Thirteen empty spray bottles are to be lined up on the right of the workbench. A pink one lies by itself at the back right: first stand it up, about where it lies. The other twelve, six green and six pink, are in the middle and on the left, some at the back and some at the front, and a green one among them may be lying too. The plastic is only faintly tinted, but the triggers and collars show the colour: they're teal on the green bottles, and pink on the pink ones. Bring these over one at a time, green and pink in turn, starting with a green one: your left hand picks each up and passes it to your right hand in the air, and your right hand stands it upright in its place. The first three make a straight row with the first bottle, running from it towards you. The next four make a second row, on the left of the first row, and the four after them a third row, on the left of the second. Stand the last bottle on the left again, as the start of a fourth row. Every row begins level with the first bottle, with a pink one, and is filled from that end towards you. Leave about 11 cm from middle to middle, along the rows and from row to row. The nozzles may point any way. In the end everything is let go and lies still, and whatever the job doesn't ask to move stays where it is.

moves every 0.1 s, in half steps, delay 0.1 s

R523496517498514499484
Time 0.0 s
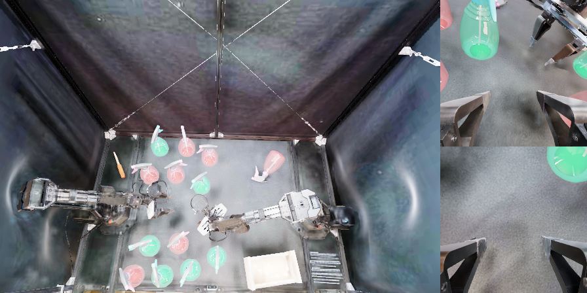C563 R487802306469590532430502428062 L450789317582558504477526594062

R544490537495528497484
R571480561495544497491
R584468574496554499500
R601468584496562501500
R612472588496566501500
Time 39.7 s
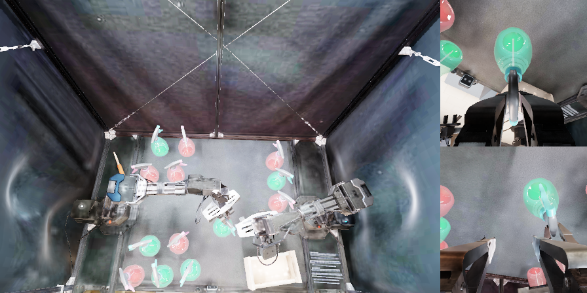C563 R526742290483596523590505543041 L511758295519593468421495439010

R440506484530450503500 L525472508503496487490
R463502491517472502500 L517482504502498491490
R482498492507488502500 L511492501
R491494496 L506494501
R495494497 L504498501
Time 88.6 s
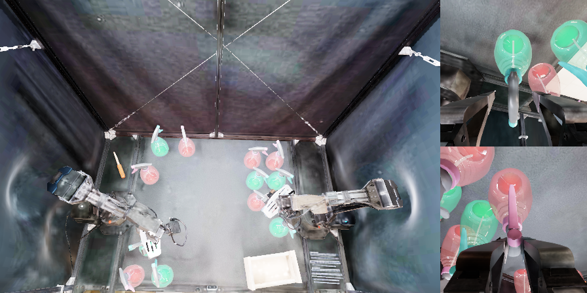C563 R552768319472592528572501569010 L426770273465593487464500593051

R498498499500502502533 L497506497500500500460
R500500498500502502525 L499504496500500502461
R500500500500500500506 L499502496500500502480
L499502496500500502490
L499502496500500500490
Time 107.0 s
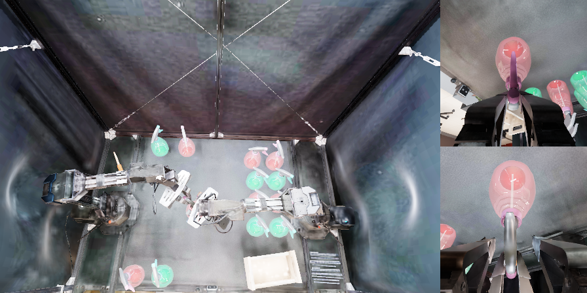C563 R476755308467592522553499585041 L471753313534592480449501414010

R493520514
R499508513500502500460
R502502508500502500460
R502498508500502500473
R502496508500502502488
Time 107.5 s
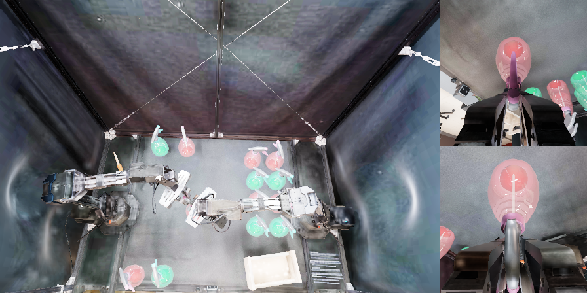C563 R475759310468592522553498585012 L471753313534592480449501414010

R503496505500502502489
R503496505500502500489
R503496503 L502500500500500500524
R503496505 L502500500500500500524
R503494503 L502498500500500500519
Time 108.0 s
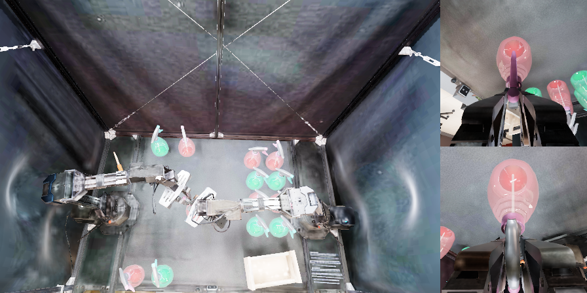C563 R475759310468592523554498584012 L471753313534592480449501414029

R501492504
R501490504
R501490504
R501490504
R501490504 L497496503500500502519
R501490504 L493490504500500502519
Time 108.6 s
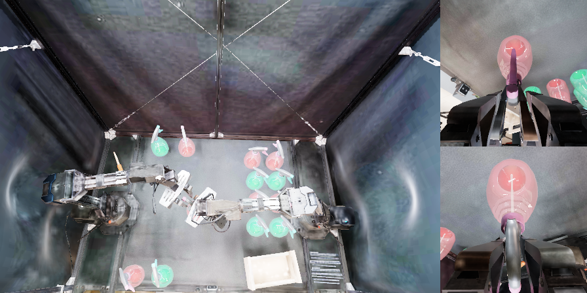C563 R475759310468592523554498584011 L471752313534592480449501414040

R514498507501492498490 L487470507500500500511
R527504508504484491490 L481454515
R543500531504488491490 L478440518
R552488553501498494490 L474434521
R557480583498508499490 L469452493500508502500
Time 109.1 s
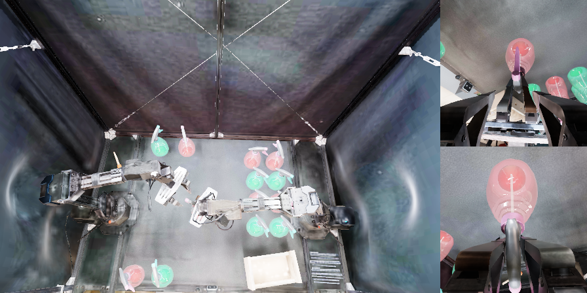C563 R480764312474594522547492588011 L468742314534592480448501414050

R562480600496514499490 L463470466501518506500
R565480614495520503490 L458496432502528508500
R568480617495522505490 L455508410504536507500
R571480620496524507490 L451524395504542507500
R575484621498524507490 L444538388502544508500
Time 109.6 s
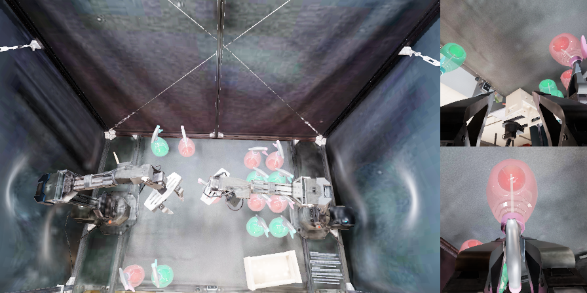C563 R494763336478595522559495581011 L460739300527593476433500426050

R578486623500524508490 L443546384502546508500
R577488621500524508490 L442548381501548504500
R576490617502524510490 L442550382499546502500
R577494613502524510490 L443550384498544500500
R573498605504524509490 L445550392498540499500
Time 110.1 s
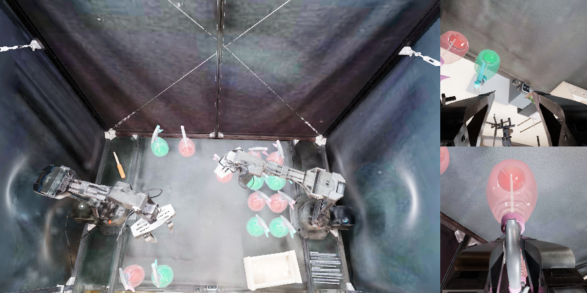C563 R508764360478594526571498570011 L450747276517593468413499450050

R570500598504522509490 L448550399497538497500
R559506582504518507490 L459546415497530497500
R554508569503514505490 L466544428500526498500
R532502539503508503490 L479536458500514500500
R516494517 L488526484502506501500
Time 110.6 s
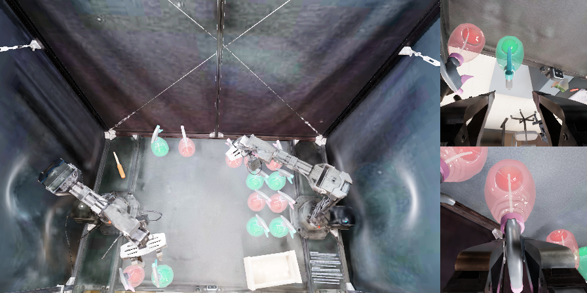C563 R522767380479593531581499559011 L440754254512591461404502474050

R504490501 L496520501
R504490499 L499516504
R504490499 L499516504
R504490499 L497516505
R504488499 L497516505
R504488499 L497516505
R504488499 L499514504
R504488499 L499514504
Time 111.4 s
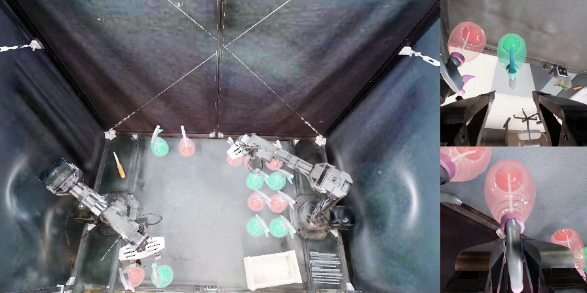C563 R522767380479593531581499558011 L440754254512591461403502474050

R504488499 L499514502
R504488499 L499512504
R504492499 L499512502
R504496499 L499512502
L499510502
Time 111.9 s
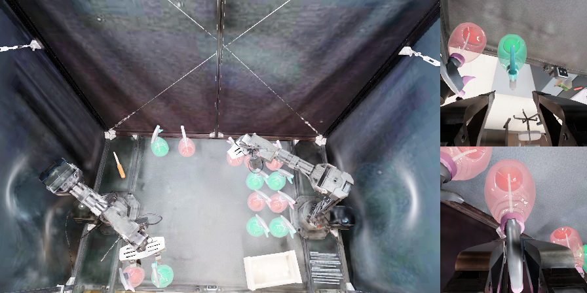C563 R522766380478592531581500559011 L440755254512591461403502474050

L499510502
L499510502
L499510502
L499510502
L499512502
L499510502
L499510502
L499510502
L499510502
L499510502
R499508502501500504490 L500526498
R496516501499500506490 L501538494
R495524503499500506490 L500552490
R495528503499500506490 L501560485
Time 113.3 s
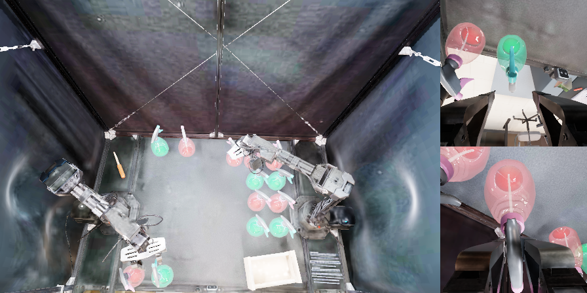C563 R522768379475592531581502559011 L441759253512592462404502474050

R497530503 L500560484
R499532502 L500556484
R500526500 L501544487
R500524502 L499534494
R500520502498502499532 L498522499503502503460
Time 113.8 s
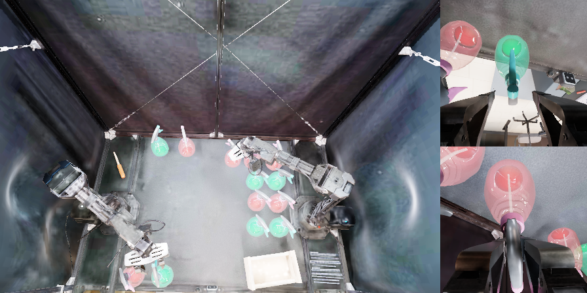C563 R521771379473591532580503559011 L441767250512592462404502473050

R500516502498502499532 L496514499501502504460
R500514502498502499525 L496512501500502502461
R502514501498502499506 L496510501500502502481
R502516501 L497510503502502501490
R502514501 L497510503502502501490
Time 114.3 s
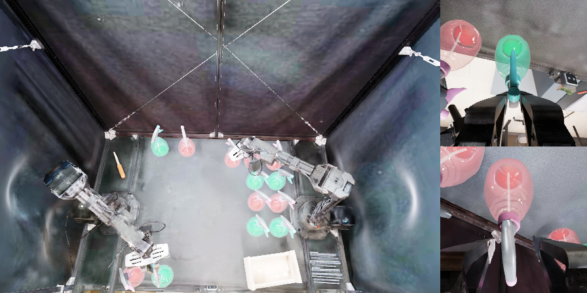C563 R521772379472591532580504560042 L441768249512591461404501474010

R500512502 L497510503502502501490
R502506500 L497506503
R505498497 L497502505
R510478491 L497486505
R513458485 L499468502
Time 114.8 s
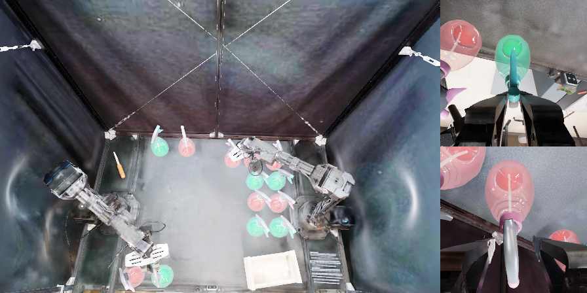C563 R522772379473591531580503559042 L441768249511592462403501474010

R516440482 L514462523502496501490
R514430480 L529462544505490503490
R497430453498498499500 L549466574505484505490
R479436425494494493500 L560470592505480505490
R459442391493488489500 L568478607505476505490
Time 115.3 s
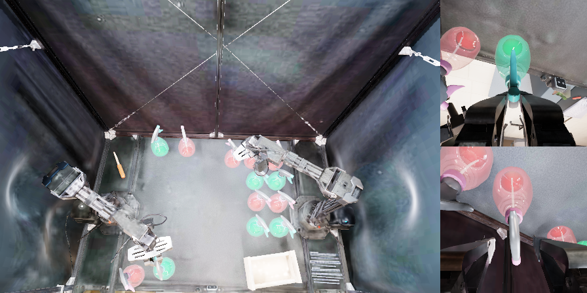C563 R526761373475592530581503558042 L446762258510593465405499469010

R450448372492486485500 L569482613506474507490
R443452362495486487500 L570486619504472507490
R439458354495486487500 L571488620504472507490
R434466351497486488500 L570490623501472506490
R434470349500488490500 L570490623499472504490
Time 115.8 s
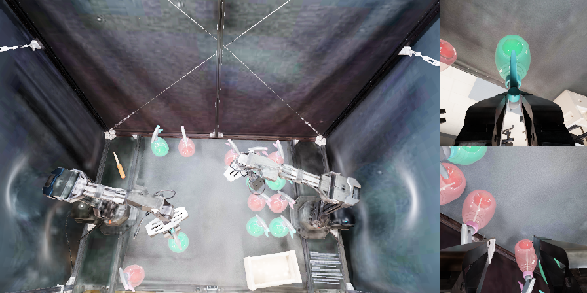C563 R516750345481595523575499566042 L460758283513595471414496450010

R431474354503490495500 L569490619497474503490
R432478358506492499500 L570490615496476499490
R430484375507500504500 L571488602495482495490
R427488388509506510500 L572484589496488491490
R426498419508512515500 L569480561497498486490
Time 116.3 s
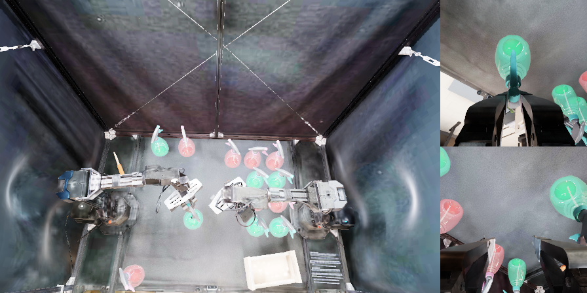C563 R500744313480595526573497568042 L477756309519594471424495435010

R429506445508518517500 L567474539498506482490
R452508473505514511500 L544480518499508488490
R474504488503506505500 L521488509500504492490
R488500495 L508494506
R492498494 L503494505
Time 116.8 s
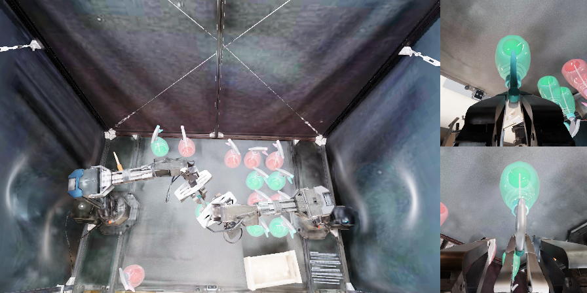C563 R492745307476592531578499562042 L485753313524592470422500437010

R492500494 L501496506
R492502494 L501496506
R492500494 L501496506
R494500491 L501496506
R496500493 L501496506
R496500493 L501496506
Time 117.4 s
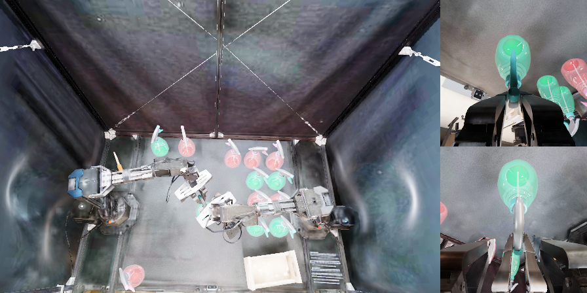C563 R491745307476592531578499562042 L485753313524592470422500437010

R497500495 L499496506
R497500495 L501496506
R497500495 L501496506
R497500495 L501496504
R497500495 L501496504
R497500495 L501496504
R497502495 L501496504
R497500495 L501496504
L501496504
L500496502
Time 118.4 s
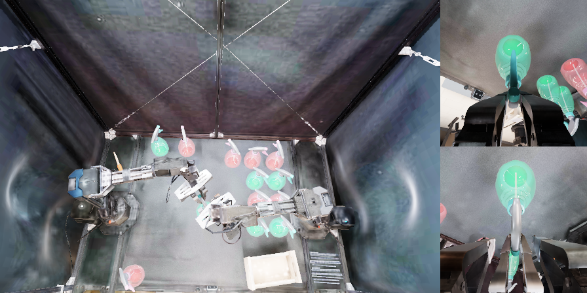C563 R491745306476592531578499562042 L485753313525592470422500437010

hold
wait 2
R499514502500502502500
R495528505502504501500
R494546510
R493556512502504500500
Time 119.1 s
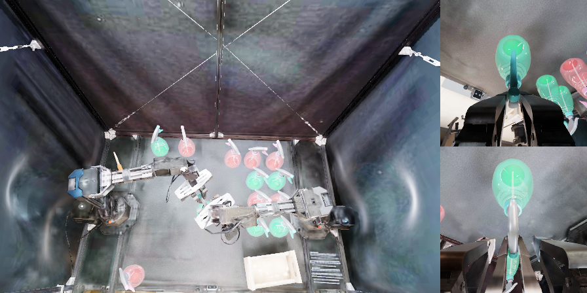C563 R489748307475592532579501561042 L486753313525592470422501437010

R492558516
R493552520
R497544519
R499534521
R502522518501502498460
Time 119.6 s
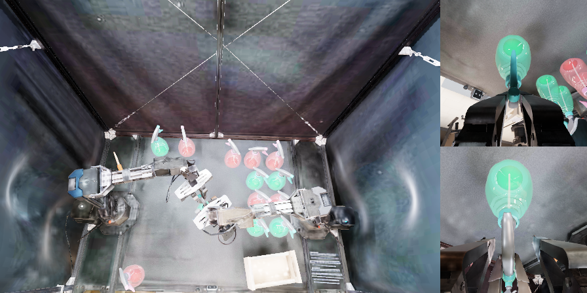C563 R487756308474591532579501561042 L486753313525592470422501437010

R504516516501502496460
R505510513499502496472
R502508508500502498490 L504500501
R502508508500502498491
R502510508500502498491
R502510508 L502500500500500500524
R501508506 L502500500500500500524
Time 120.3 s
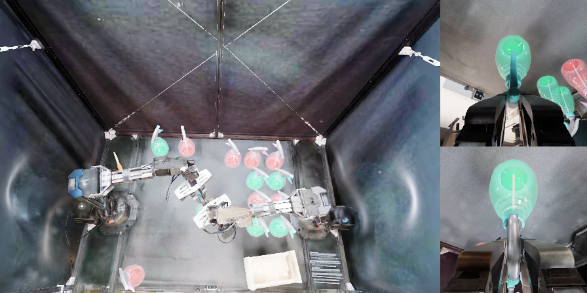C563 R488757309475591533580500560010 L485753314524592470422500438012

R501508506 L502498500500500500519
R502506508
R502504508
R502504508
R502504508
R502504508 L496494501500500500519
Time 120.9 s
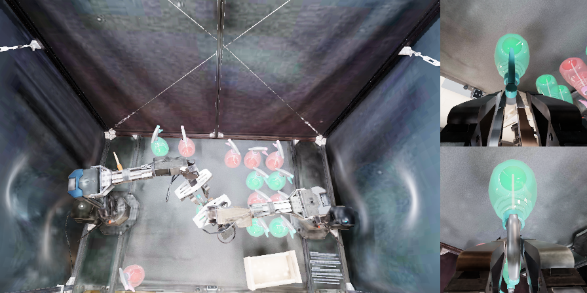C563 R488757309476591533580500560010 L486752314525592470422501438032

R502504508 L495488505500500502519
R510510506499496496491 L490470511500500500511
R517512502501490494491 L486452518
R525512510500488492491 L483440523
R530504519499490494491 L481430523
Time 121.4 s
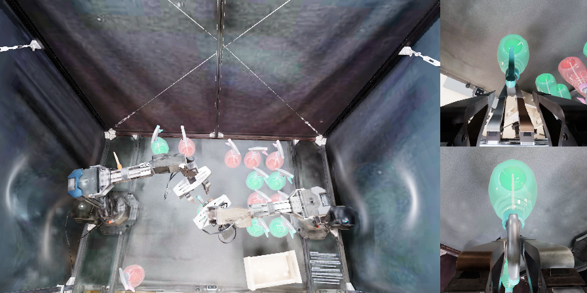C563 R489760308477592532577497564010 L484746316525592470422501438050

R533498533497492497491 L478444534511518495500
R533498543496494499491 L479460547520536489500
R535496551496494499491 L478482561532558486500
R538496552496494499491 L477494572539570484500
R540496554498494499491 L478506578544584485500
